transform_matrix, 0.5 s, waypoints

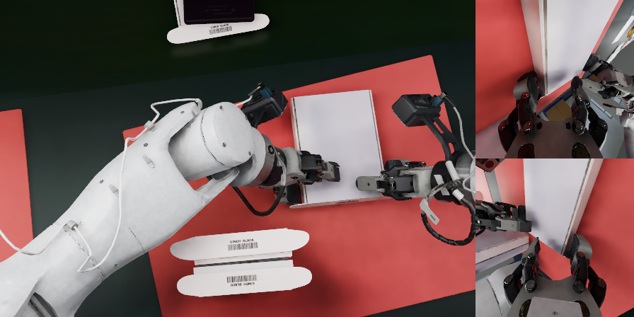R 366 -212 41, 23 62 -75, 13 -78 -61, 61. L 380 -123 38, -12 -63 -77, 6 -78 63, 61. Camera 238 15 919, 21 -3 -98, -14 -99 0
right matrix: 0.964 0.132 0.231 0.366 -0.042 -0.781 0.623 -0.212 0.263 -0.610 -0.747 0.041; gripper: 0.061
left matrix: 0.990 0.062 -0.123 0.380 -0.030 -0.776 -0.630 -0.123 -0.135 0.627 -0.767 0.038; gripper: 0.061

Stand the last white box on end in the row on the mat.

right matrix: 0.966 0.134 0.221 0.366 -0.035 -0.779 0.626 -0.206 0.257 -0.613 -0.747 0.070; gripper: 0.060
left matrix: 0.993 0.036 -0.114 0.378 -0.046 -0.768 -0.639 -0.129 -0.110 0.640 -0.761 0.069; gripper: 0.060
